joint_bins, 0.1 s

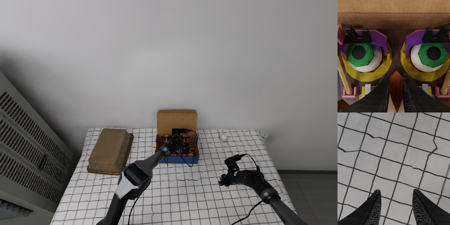R joints 8 70 -36 9 38 -22, 249 -240 122, 35 15 -93, 39 -92 0, 34. L joints -39 126 -103 20 49 -49, 452 11 97, 47 -1 -88, 0 -100 1, 14. Camera -67 48 936, 69 1 -73, 1 -100 0

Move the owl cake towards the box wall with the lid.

128 128 128 128 128 128 86 128 128 129 129 126 127 0
